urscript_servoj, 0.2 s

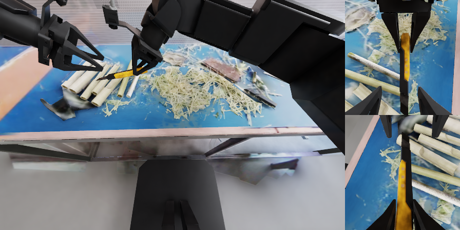R joints -82 9 77 -81 -88 36 62, 503 145 109, -20 63 -75, 95 30 0, 23. L joints 78 -72 -68 107 97 -38 -59, 484 234 148, 22 -66 -72, -96 -29 -3, 50. Torso joints 140. Base. Camera 219 26 305, 50 0 -86, 0 -100 -1
servoj([-1.4268, 0.1563, 1.3380, -1.4156, -1.5330, 0.6349, 1.0821]) # right
rq_move(196) # right
servoj([1.3686, -1.2571, -1.1895, 1.8750, 1.6931, -0.6655, -1.0374]) # left
rq_move(129) # left
set_torso([0.140])
set_base([0.000, 0.000, 0.0000])

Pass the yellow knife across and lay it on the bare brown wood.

servoj([-1.4268, 0.1561, 1.3380, -1.4108, -1.5330, 0.6351, 1.0821]) # right
rq_move(255) # right
servoj([1.3567, -1.2455, -1.1910, 1.8810, 1.6650, -0.6480, -1.0166]) # left
rq_move(126) # left
set_base([0.000, 0.000, 0.0003])
